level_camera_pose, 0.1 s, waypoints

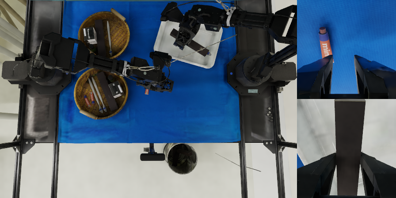R 166 864 371, 0 100 0, 54 0 84, 26. L 28 918 168, -1 100 1, 98 1 -21, 25. Camera 958, 1 99 12, 100 -1 0
R542716343500600500554500584026 L507729292499600501598501479025

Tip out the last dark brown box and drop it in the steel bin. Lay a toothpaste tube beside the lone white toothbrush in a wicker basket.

R542716343500600500553500585000 L506730292499600501598501479034
